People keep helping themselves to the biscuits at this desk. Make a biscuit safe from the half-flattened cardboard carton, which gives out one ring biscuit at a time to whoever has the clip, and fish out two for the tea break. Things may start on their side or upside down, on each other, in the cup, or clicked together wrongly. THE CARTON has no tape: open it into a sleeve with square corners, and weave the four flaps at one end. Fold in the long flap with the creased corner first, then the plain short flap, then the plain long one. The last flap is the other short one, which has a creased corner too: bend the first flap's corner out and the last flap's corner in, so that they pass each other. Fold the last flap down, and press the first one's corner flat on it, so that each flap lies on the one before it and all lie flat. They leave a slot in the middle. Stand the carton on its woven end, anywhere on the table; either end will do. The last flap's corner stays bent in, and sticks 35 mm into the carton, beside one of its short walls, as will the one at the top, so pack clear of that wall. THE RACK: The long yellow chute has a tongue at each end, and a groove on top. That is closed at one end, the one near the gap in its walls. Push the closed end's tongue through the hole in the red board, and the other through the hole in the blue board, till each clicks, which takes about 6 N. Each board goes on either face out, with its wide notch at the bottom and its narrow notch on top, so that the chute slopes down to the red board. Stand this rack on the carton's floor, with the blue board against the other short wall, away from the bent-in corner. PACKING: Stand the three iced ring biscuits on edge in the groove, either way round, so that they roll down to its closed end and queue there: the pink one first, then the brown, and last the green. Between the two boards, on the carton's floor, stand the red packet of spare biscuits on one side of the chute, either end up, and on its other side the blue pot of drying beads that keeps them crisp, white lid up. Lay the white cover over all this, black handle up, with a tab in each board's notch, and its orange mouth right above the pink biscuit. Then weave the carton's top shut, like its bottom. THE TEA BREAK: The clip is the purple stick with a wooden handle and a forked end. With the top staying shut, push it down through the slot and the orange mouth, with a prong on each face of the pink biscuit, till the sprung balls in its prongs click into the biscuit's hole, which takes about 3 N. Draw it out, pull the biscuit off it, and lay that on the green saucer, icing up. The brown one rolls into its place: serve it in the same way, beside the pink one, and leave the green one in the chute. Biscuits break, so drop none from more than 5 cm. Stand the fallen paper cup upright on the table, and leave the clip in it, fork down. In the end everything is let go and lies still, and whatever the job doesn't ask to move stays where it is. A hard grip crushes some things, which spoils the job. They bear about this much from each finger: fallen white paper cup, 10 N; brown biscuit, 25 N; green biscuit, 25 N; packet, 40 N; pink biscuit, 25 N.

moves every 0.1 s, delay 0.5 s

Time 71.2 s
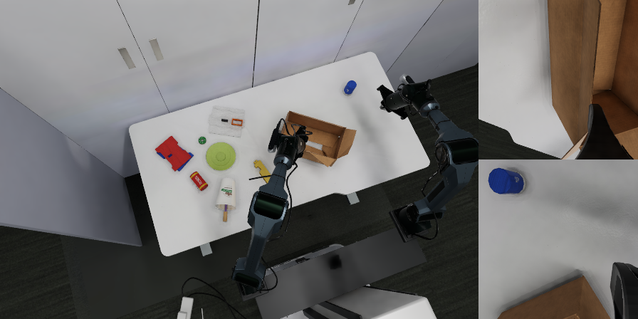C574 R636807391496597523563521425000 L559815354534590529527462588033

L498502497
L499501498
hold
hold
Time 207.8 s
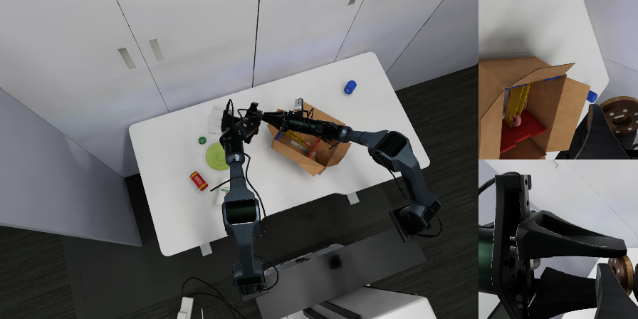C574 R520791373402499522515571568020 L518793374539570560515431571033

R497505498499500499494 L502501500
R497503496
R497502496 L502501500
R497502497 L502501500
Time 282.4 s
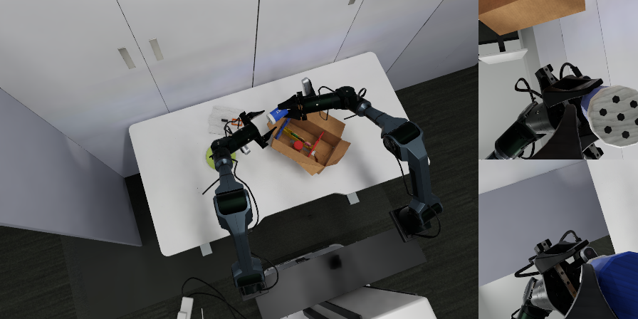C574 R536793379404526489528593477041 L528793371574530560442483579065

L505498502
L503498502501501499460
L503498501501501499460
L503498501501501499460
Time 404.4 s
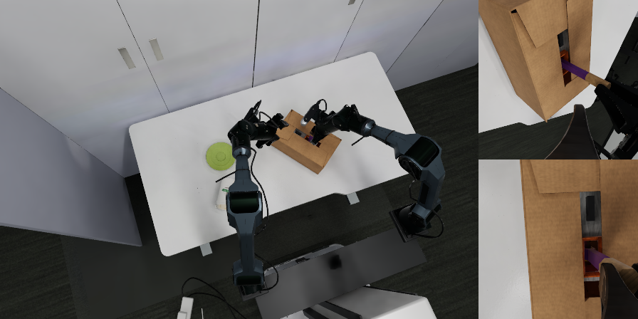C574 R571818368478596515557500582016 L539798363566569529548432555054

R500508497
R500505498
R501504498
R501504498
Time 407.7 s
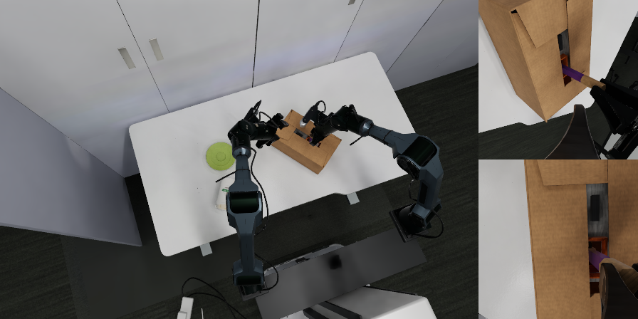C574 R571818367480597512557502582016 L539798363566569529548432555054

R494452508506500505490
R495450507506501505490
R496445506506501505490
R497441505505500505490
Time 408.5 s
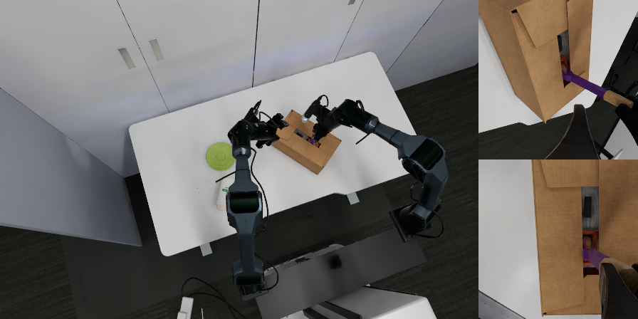C574 R571806366482598511557502582016 L539798363566569529548432555054

R496474507506500505490
R496474507506500505490
R496478506505500504490
R497486504503500503490
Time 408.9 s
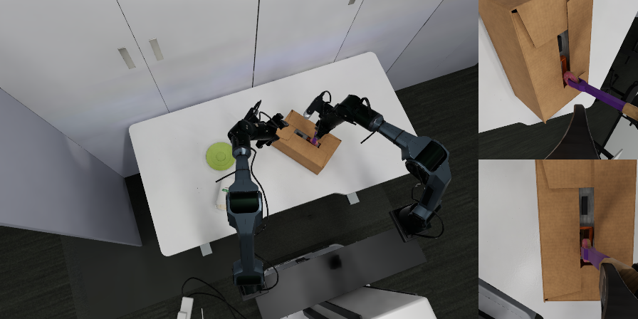C574 R572799366482598510557502582016 L539798363566569529548432555054

R499494502
hold
hold
hold
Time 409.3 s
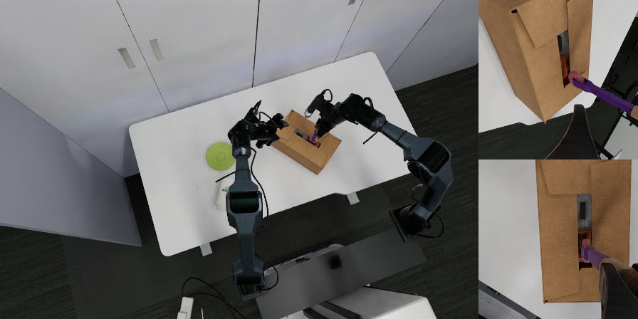C574 R571794367479597514557501582016 L539798363566569529548432555054

hold
R501495493494504504490 L501503495494495497500
R502491485489508508490 L502505490488491495500
R502491478484511511490 L503507486483487493500
R501496475481512512490 L503505485482485493500
R500504475481512513490 L504503484482485493500
R499508475481512513490 L504503484481485493500
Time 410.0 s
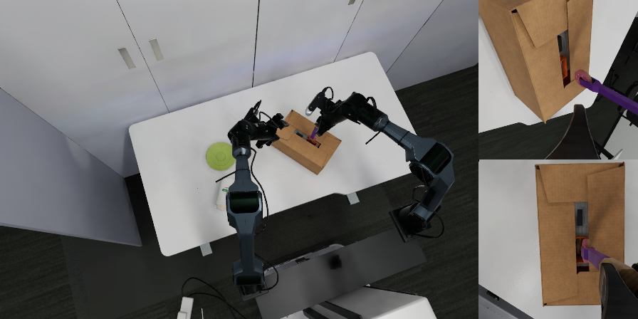C574 R571793367478596515557501582016 L539799363566570529548432555054

R498509478482513513490 L504503484481485493500
R496508482483514514490 L504503484481484493500
R497506486485515514490 L504503483481485493500
R497504489486516513490 L505503483481485493500
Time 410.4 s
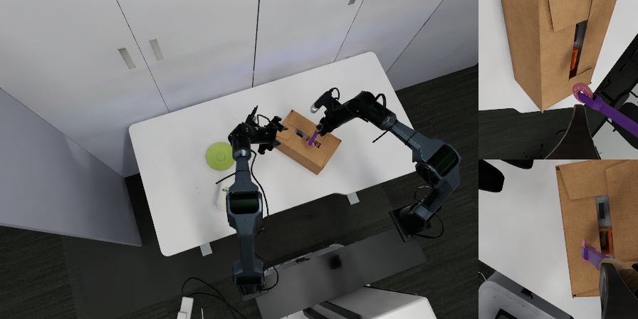C574 R571789362468595504564519574016 L540802359566571525536440572054

R498503492486517513490 L504503483481485493500
R499503493487517512490 L505503482480485493500
R500503495487518512490 L505503481480485494500
R501503497488519511490 L505502481480485494500
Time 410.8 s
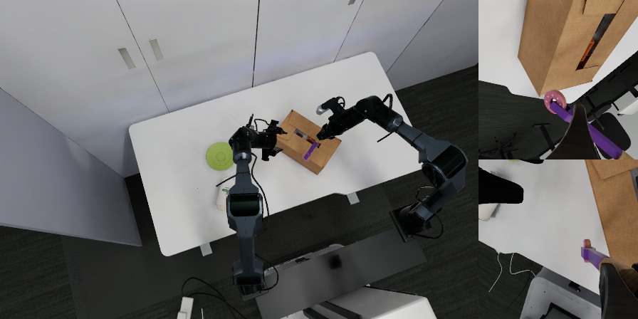C574 R571792354455589490570542558016 L541804354567571522520455587054

R503503500488520511490 L505502481480485494500
R504503501488520510490 L504502481480485494500
R503502502492514507490 L504502482481486495500
R501501502496507504490 L504501484483487496500
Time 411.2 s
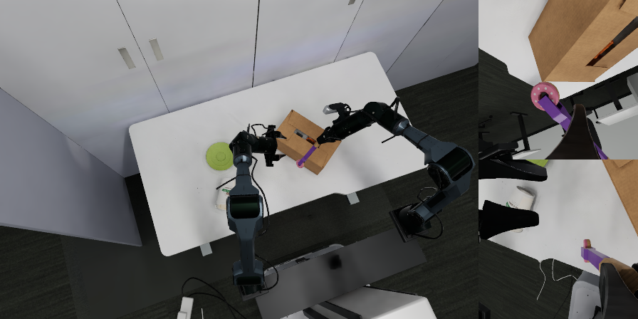C574 R571793350442581487573558537016 L542806349568571518502473596054

R500501502499503502490 L504501486485489496500
L503500490490493497500
R501502501 L503500491491494497500
R501502500 L503499490491493497500
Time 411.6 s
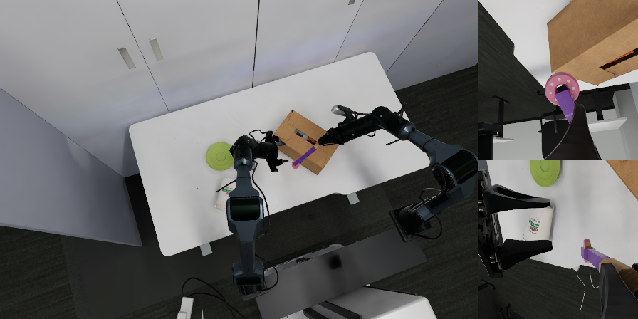C574 R572793349432572490571569513016 L543807343569571514486494599054

L503500488489492497500
L503500488489492497500
L503499491492494498500
L503498494495497498500
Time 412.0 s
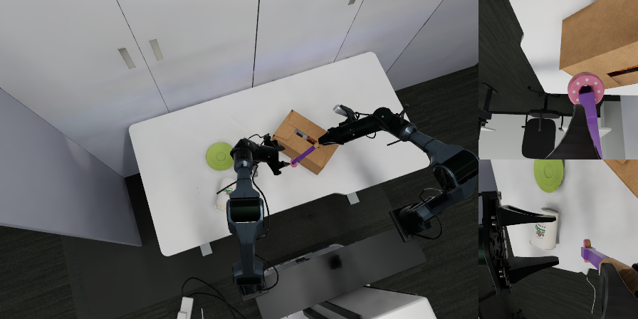C574 R572793350430571491570570510016 L543808340569571512476508597054

L503498496497498498500
L502498496
L502498497
L502498497
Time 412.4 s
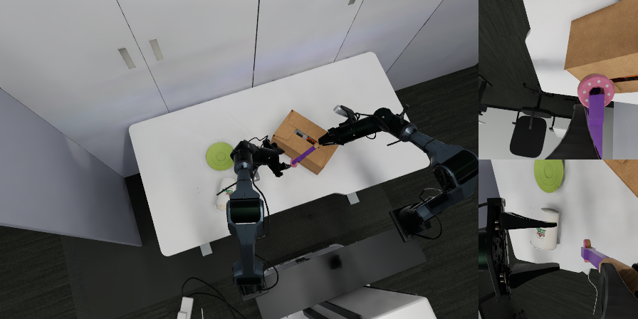C574 R572794350430571492570571508016 L543809337569571510468518593054

L501498497
L501499498
hold
hold
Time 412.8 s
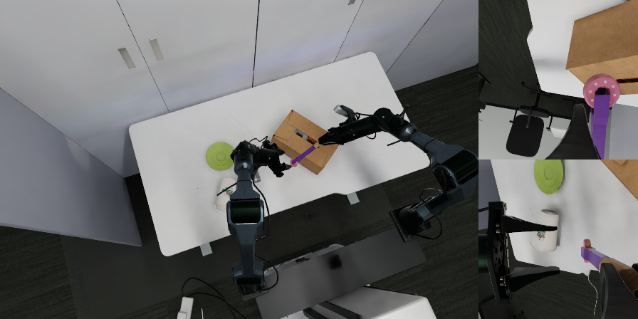C574 R572794350430571492570571508016 L544809337570571510467520592054

hold
L506507501500501498500
L511513502500501496500
L514517502500502496500
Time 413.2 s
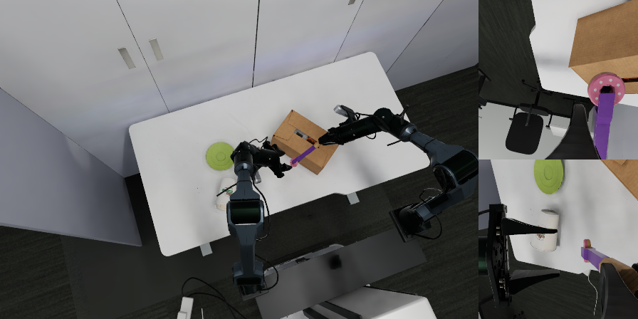C574 R572794350430571492570571508016 L544808336570570509467521592054

L512518501500502497500
L509516502
L507514503
L507513504
L504511503
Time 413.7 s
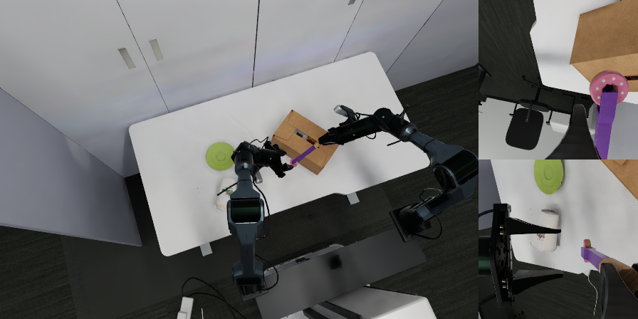C574 R572794350430571492570571508016 L546809336573568509468523592054

L504511503
L504511503
L505512503
L505511502
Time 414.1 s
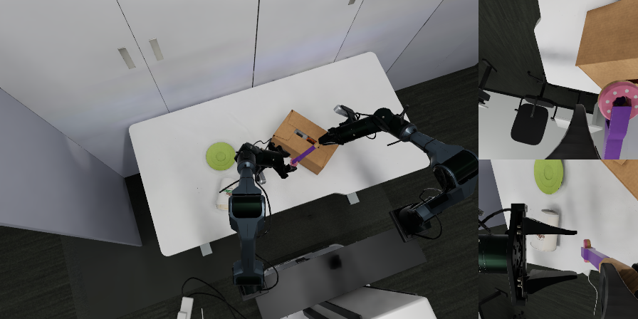C574 R572794350430571492570571508016 L550813336575566507470524592054

L502509502
L500508502
L499507502501500501495
L499507502501500501495
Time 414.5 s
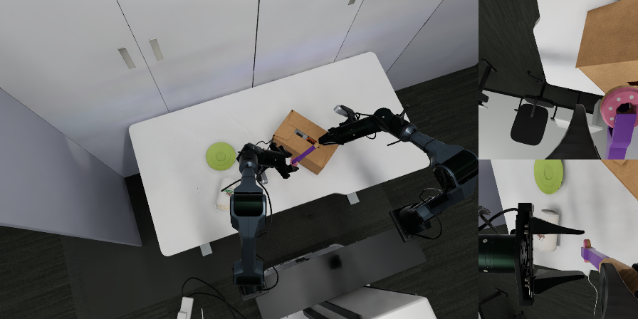C574 R572794350430571492570571508016 L552814337575566507470524592054

L499507502501500501492
L499506501500500501492
L499503501500500501492
L500501501500500500492
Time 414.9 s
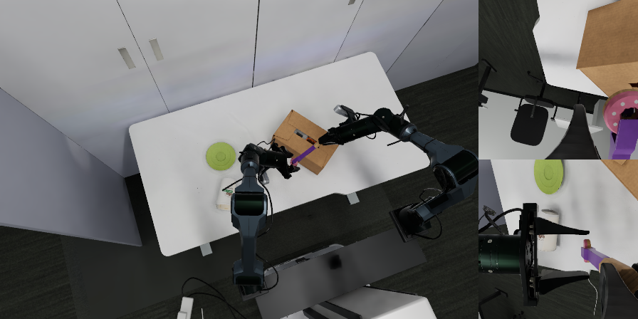C574 R572794350430571492570571508016 L553815337575566507470524592053

L500500500500500500492
L500500500500500500492
L500500500500500500492
L500500500500500500492
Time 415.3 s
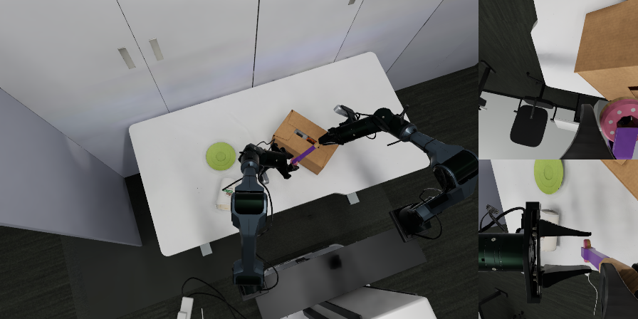C574 R572794350430571492570571508016 L553817337574566508469523592041

L500500500500500500495
L500500500500500500495
L500500500500500500506
hold
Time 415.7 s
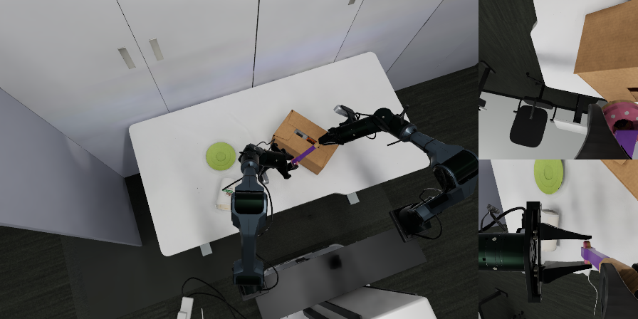C574 R572794350430571492570571508016 L552817337574566508469524592033

hold
hold
R503496502 L499501501
R507492504 L498501501
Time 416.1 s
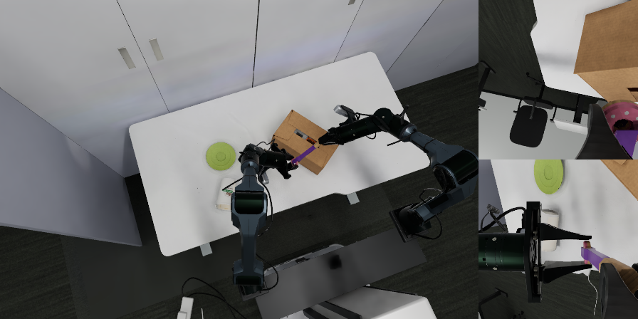C574 R572794350430571492570571508016 L552817337574566508469524592033

R510488506 L496502501500499501500
R512485508 L495504501
R511486508 L494504501
R510488506 L494504501
R508491504 L494504501500499501500
R505494502 L495503500
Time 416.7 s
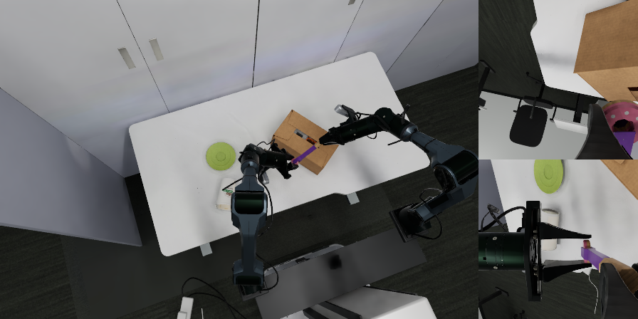C574 R573793350429570492570571508016 L553817337574566508469524592033

R505495502 L496503500
R506494503 L496503500
R507493504 L495503500499499501500
R507493504 L495503500
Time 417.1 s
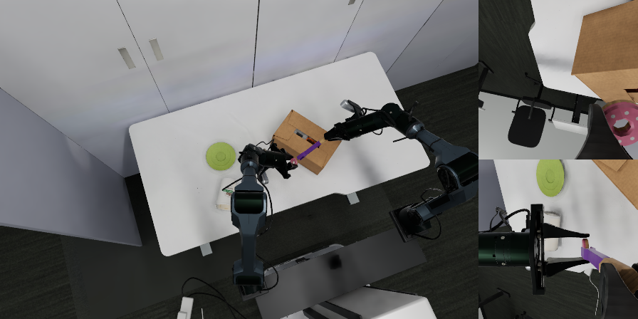C574 R576789353429570493570571508016 L552817338574567508469523592033

R505495502 L496502500
R503497501 L496502500
R501498501 L496502499
R501498501 L496502499
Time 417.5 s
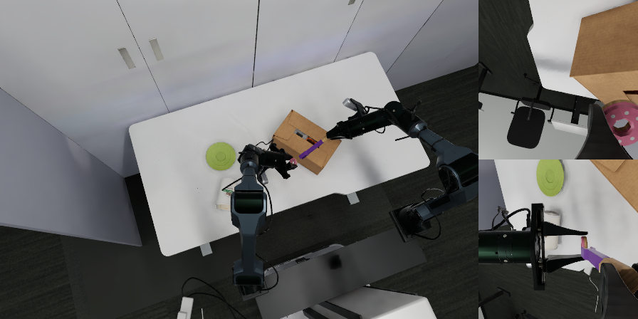C574 R578787354429570492570571508016 L551818338574567509468523592033

R501498501 L497501499
L498501499
hold
hold
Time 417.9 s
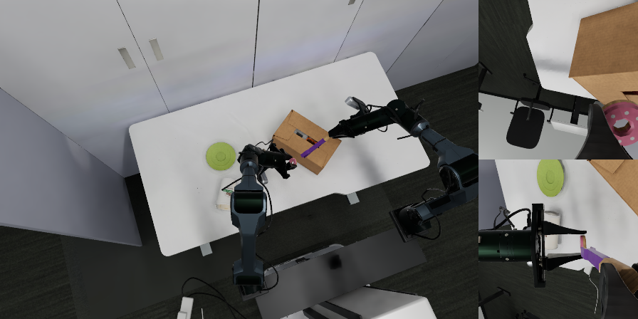C574 R579786354429570492570571508016 L551818338574567509468523592033

hold
hold
R499503499503495496490 L489508506503504505500
R497507498506491492490 L477517512505508510500
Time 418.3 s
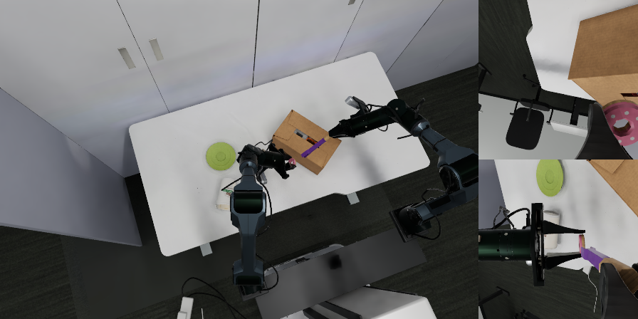C574 R579786354429570492570571508016 L550818338573567509468523592033

R497508497506490492490 L476517513506508510500
R497511497506489491490 L472518515506509511500
R497512499507489491490 L469519516506510512500
R497511499507490492490 L471517515506510511500
R497511500508490491490 L469517514506510511500
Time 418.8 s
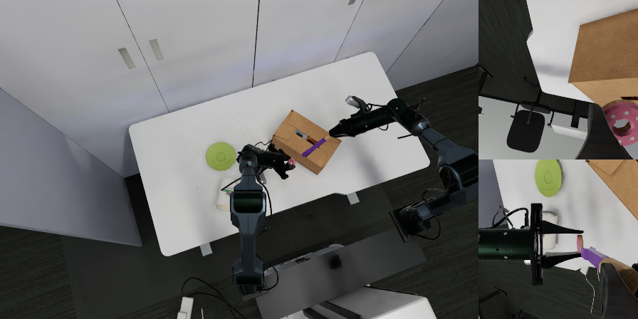C574 R580785355432573493572568513016 L548821338571571507470521593033

R497511501508489491490 L467517514506510511500
R497510503508490491490 L468516514505510511500
R497509504509490491490 L466516513505510512500
R497509504509490491490 L464517513504511512500
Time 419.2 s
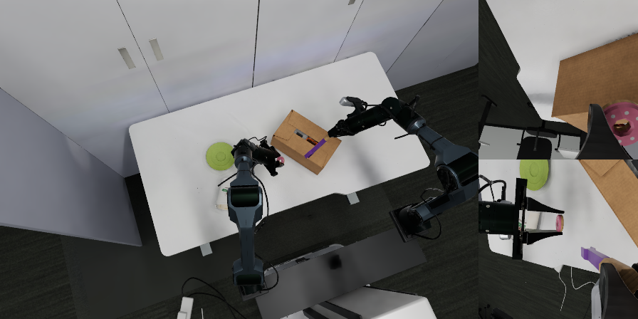C574 R579787355440579492575560527016 L538828343561579505476513596033

R497508504509490492490 L464516512504511512500
R496508505509491492490 L463515512503510512500
R496507506509490492490 L462514511503510512500
R495506507509490492490 L462514511503510512500
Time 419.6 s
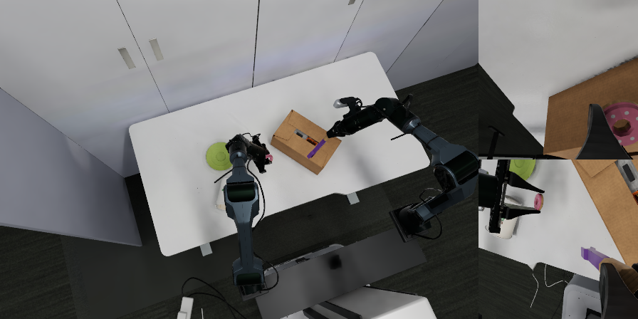C574 R579789356448585493576550541016 L527834347551586504483505598033

R495506508510490492490 L460513510503510513500
R495506507510490491490 L459512510502510513500
R495505507510490491490 L459512510502509513500
R494508509511490492490 L458511509502509513500
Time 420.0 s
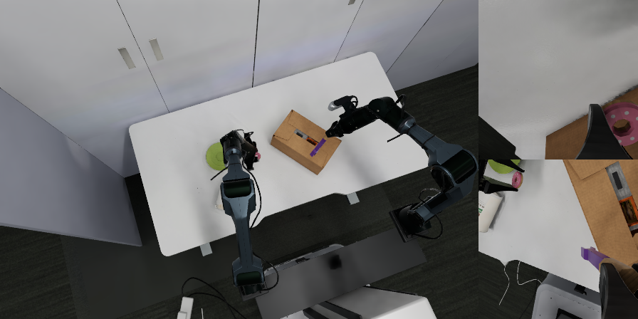C574 R578790357457590497575538554016 L515840351539592503493500600033

R493510509511491493490 L458510508501509513500
R492512509510491493490 L460508509501508512500
R492509509508493496490 L472504507501506509500
R492509508508494497490 L476503504500505507500
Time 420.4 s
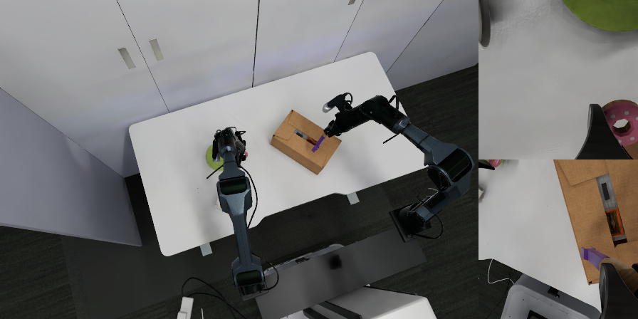C574 R577790360464593503571525566016 L501845354525597502502497600033

R491509507507494498490 L478502504500505507500
R491509506507494498490 L480501504500505506500
R492510505506495498490 L482500504500505506500
R492509505505495498490 L485500503500504505500
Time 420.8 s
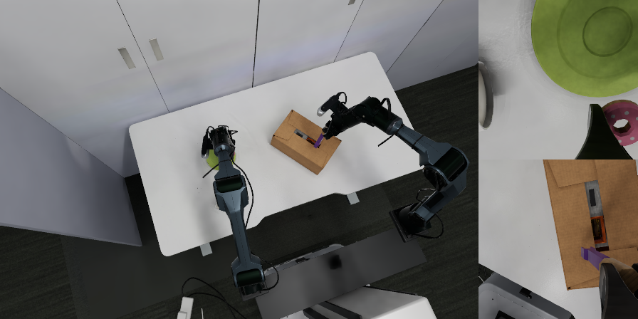C574 R576793362471595509566513574016 L489849356513599502509497600033

R493508504504496498490 L487500502500503504500
R494508503504496499490 L489499502500503503500
R493506503504496499490 L490499503500503503500
R493506503504496499490 L490499504500503503500
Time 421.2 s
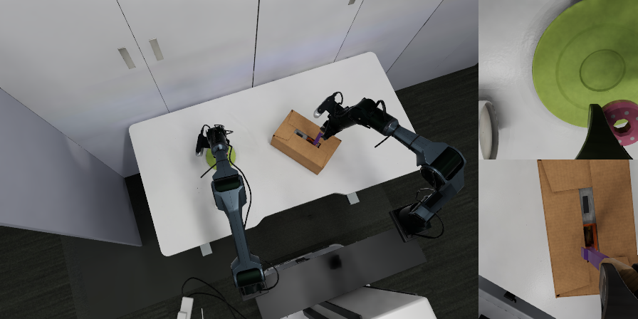C574 R575794363473595513564507577016 L483850357507600502512498599033

R494507502503496499490 L490499503500503503500
R494506502503497500490 L493498502500503502500
R494505502502497500490 L496497501
R494505501 L498497502
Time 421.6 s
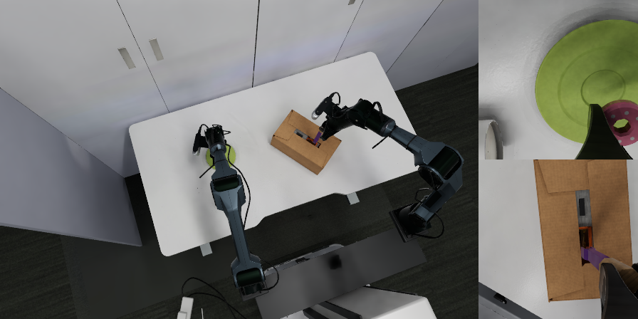C574 R575795364475595516561503579016 L480851357503600501514498599033

R495505500 L498497502
R495505500 L498497502
R496503501 L499497502
R497502501 L499498501
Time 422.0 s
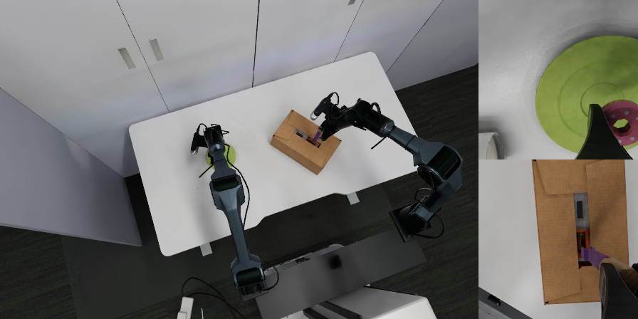C574 R574796365475595517560501580016 L477852358501600501516499599033

hold
hold
hold
hold
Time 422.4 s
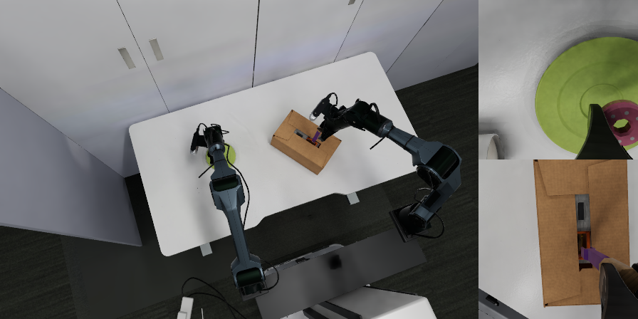C574 R573797365475595518559500581016 L477851358500600501517499599033

L498507501
L496513501
L495516501
L496514501
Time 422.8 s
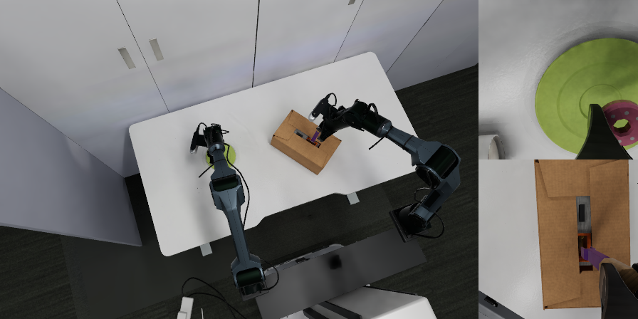C574 R573797365475595518558500581016 L477851358500600501517499598033

L497511502
L498509503
L498509504
L498507505
L498507504
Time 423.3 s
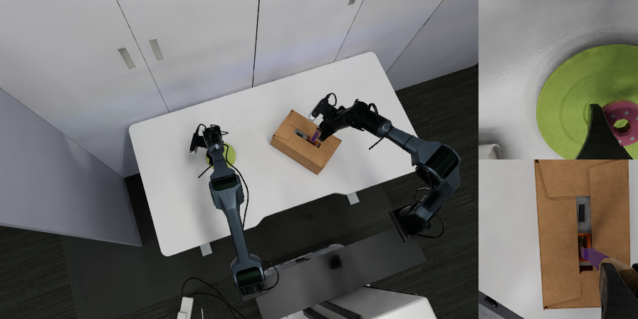C574 R573797365475595518558500581016 L476856357501600499518500598033

L498508504
L498507504
L499505504
L499502504
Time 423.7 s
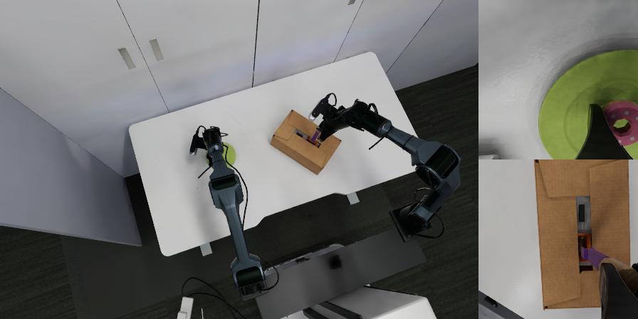C574 R573797365475595518558500581016 L476858357501600499518501598033

L499500505503499501514
L499500505503499501513
L499500504502499501508
hold
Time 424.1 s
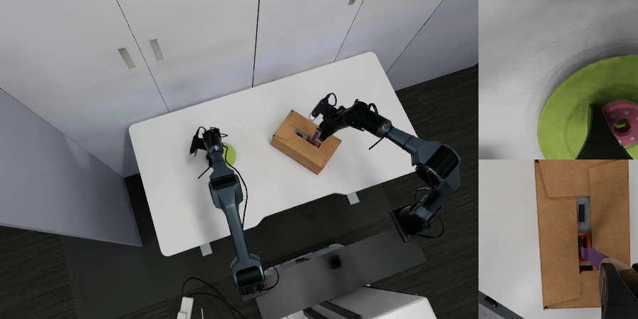C574 R573797365475595518558500581016 L475861357501600499518501598033

hold
hold
hold
hold
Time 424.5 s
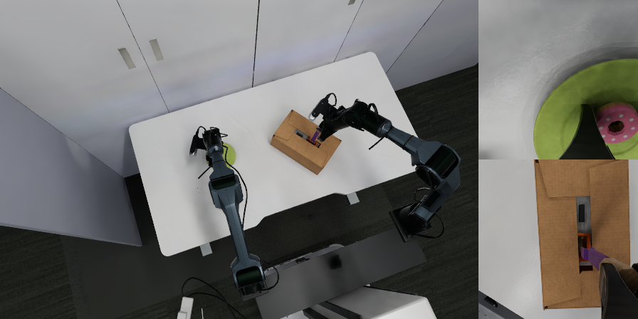C574 R573797365475595518558500581016 L475861358500600501518499598045

hold
hold
hold
hold
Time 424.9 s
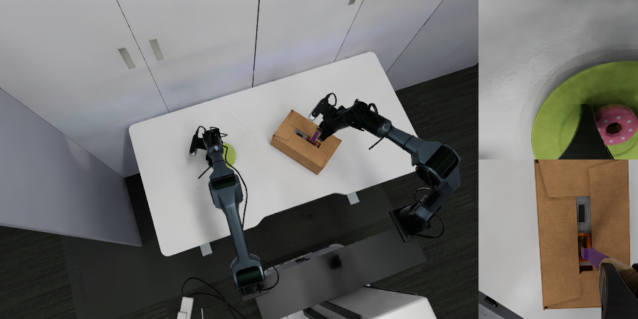C574 R573797365475595518558500581016 L475861358500600501517499599045

L500486500500501501508
L501471500501502501508
L494471509506504507505
L488477519510506512500
L487486526514509515500
L488489529515511515500
L493487532517513515500
